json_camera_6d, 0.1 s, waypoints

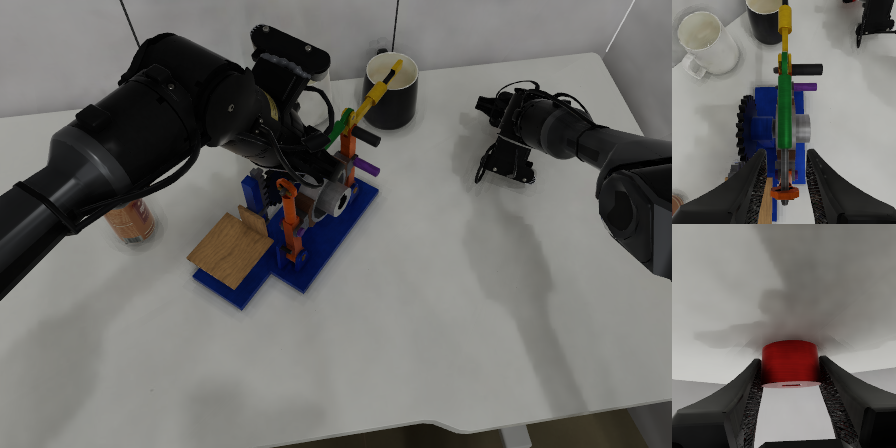R 304 -175 874, 30 -20 93, -91 -36 22, 42. L -39 -77 577, 26 7 96, 83 48 -27, 29. Camera 687, 0 -50 -86
{"right": {"position": [0.304, -0.175, 0.874], "rotation": [-0.292, 0.913, 0.285, -0.908, -0.358, 0.217], "gripper": 0.042}, "left": {"position": [-0.039, -0.077, 0.577], "rotation": [0.484, -0.873, -0.064, 0.835, 0.482, -0.266], "gripper": 0.029}}

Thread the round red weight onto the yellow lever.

{"right": {"position": [0.304, -0.189, 0.846], "rotation": [-0.290, 0.914, 0.284, -0.910, -0.355, 0.213], "gripper": 0.000}, "left": {"position": [-0.040, -0.078, 0.576], "rotation": [0.484, -0.873, -0.061, 0.835, 0.481, -0.267], "gripper": 0.029}}
